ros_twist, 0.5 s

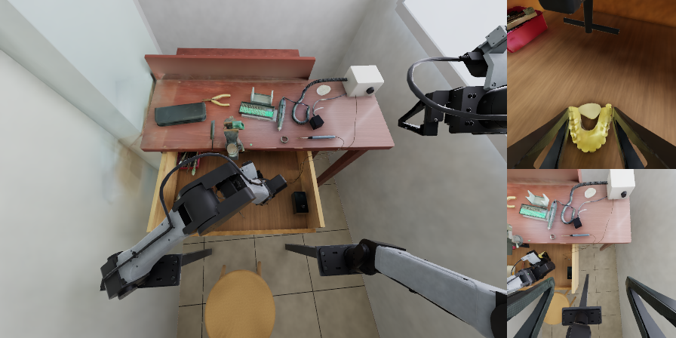R 268 -360 318, 48 -3 -88, -2 -100 2, 98. L 337 6 -143, 71 33 -62, 43 -90 1, 60. Camera 70 5 574, 39 -5 -92, -5 -100 3

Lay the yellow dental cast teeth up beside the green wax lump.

right_twist: {linear: {x: 0.000, y: 0.000, z: 0.000}, angular: {x: 0.00, y: 0.00, z: 0.00}}
right_gripper: {position: 0.098}
left_twist: {linear: {x: -0.075, y: -0.017, z: 0.093}, angular: {x: 0.00, y: -0.01, z: -0.13}}
left_gripper: {position: 0.048}
